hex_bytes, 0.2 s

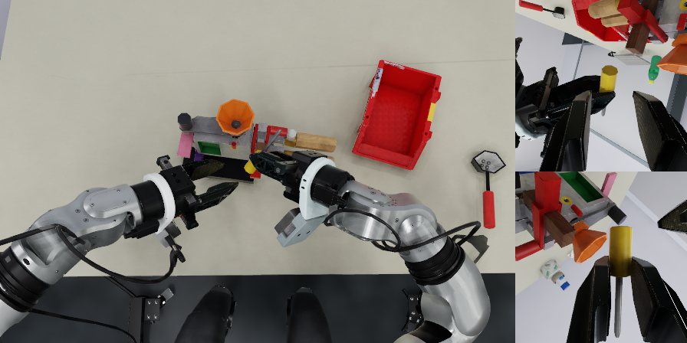R 4 593 178, -72 51 47, -66 -70 -27, 15. L -45 588 151, 77 50 41, -56 21 80, 31. Camera 823, 0 97 26, 100 0 0

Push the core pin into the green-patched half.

800800800800800800FFF8037FD7FC8008008009C3
